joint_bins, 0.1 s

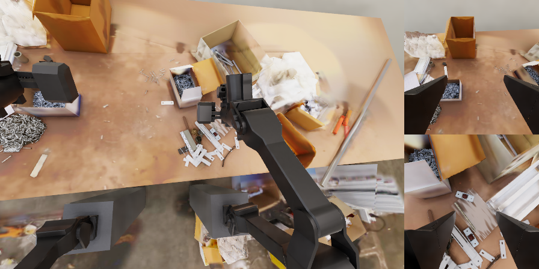R joints 9 85 57 -34 6 8, 348 -191 106, 47 -3 -88, 0 -100 4, 61. L joints 1 69 73 -43 1 1, 351 234 292, 78 0 -63, -1 -100 0, 86. Camera 141 -21 630, 23 -18 -96, -4 -98 17

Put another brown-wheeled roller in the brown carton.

131 128 127 130 129 128 181 128 128 128 128 128 128 254
